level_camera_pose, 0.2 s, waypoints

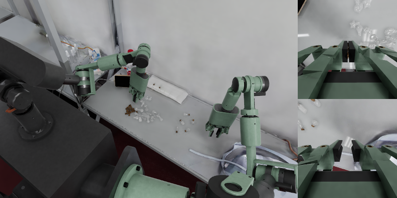R 304 857 488, 0 100 -1, 98 0 -17, 21. L -73 894 723, -16 99 -3, 78 10 -62, 2. Camera 953, 0 78 63, 100 0 0
R576714372500600499598500483021 L482724431484599497578510438002

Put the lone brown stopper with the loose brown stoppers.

R576714372500600499598500483023 L476726424480598495581514443000
